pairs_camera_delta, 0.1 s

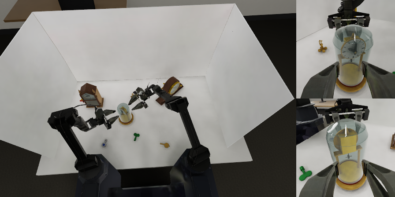R -117 57 1115, -79 61 -6, -56 -68 48, 41. L -218 106 1076, 80 -33 50, 57 69 -45, 40. Camera 1092, -2 -53 -85

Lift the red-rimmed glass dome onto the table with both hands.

R: position x=-3 y=+0 z=-7 rotation rx=+0.3 ry=+0.0 rz=+0.0 grip=-1 | L: position x=+5 y=+3 z=-1 rotation rx=-0.4 ry=+0.2 rz=+0.4 grip=-1
